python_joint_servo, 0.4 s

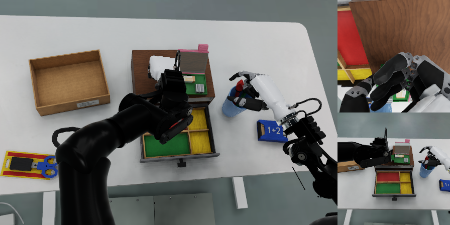R joints 23 -26 58 91 -104 0 -8, 481 -110 181, 21 93 -31, 94 -10 34, 43, tips -45 117 186, -46 179 203, -49 123 148, -68 130 138, -87 137 128. L joints -84 3 10 -58 55 -2 43, 529 45 109, 0 -38 -93, 100 1 0, 41, tips 36 106 189, 38 182 200, 43 125 148, 65 130 140, 85 134 133. Camera 136 203 911, 34 -17 -92, -4 -99 17
right.servo_j([0.395, -0.458, 1.010, 1.584, -1.808, 0.006, -0.135])
right.gripper.move(0.043)
right.move_thumb(-0.045, 0.117, 0.186)
right.move_index(-0.046, 0.179, 0.203)
right.move_middle(-0.049, 0.123, 0.148)
right.move_ring(-0.068, 0.130, 0.138)
right.move_little(-0.087, 0.137, 0.128)
left.servo_j([-1.469, 0.051, 0.182, -1.014, 0.951, -0.038, 0.745])
left.gripper.move(0.041)
left.move_thumb(0.036, 0.106, 0.189)
left.move_index(0.038, 0.182, 0.200)
left.move_middle(0.043, 0.125, 0.148)
left.move_ring(0.065, 0.130, 0.140)
left.move_little(0.085, 0.134, 0.133)

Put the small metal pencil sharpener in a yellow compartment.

right.servo_j([0.906, -0.158, 0.807, 1.345, -1.765, 0.545, -0.736])
right.move_thumb(-0.045, 0.118, 0.186)
left.servo_j([-1.495, 0.031, 0.277, -1.000, 0.877, 0.013, 0.708])
left.gripper.move(0.000)
